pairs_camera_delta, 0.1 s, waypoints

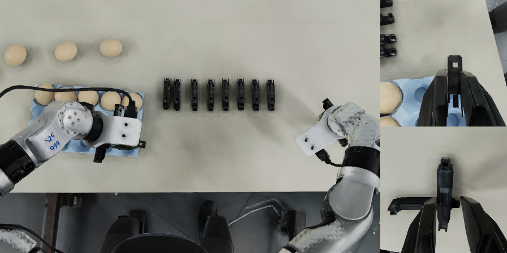R 311 -7 876, 11 2 99, -60 -80 8, 23. L -110 32 774, 58 25 77, -16 97 -19, 13. Camera 864, 6 -17 -98

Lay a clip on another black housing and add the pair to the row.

R: position x=+2 y=+3 z=+4 rotation rx=-0.2 ry=+0.5 rz=+0.1 grip=-23 | L: position x=+0 y=+1 z=+0 rotation rx=-0.1 ry=+0.0 rz=+0.0 grip=-13
